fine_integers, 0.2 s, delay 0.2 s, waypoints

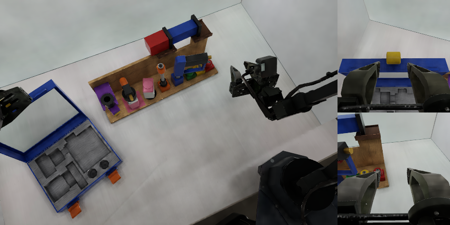R 377 -385 141, 91 -23 -35, -26 -97 -3, 43. L 539 266 271, 67 12 -74, 17 -99 0, 48. Camera 153 15 763, 31 -17 -94, -51 -86 -1
37684,-38537,14124,24603,-3538,17146,4309,53932,26573,27075,-28557,-2430,-11134,4813

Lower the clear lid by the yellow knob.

37708,-38521,14042,24555,-3543,17217,4310,54994,26626,25789,-28547,-2418,-11149,4848
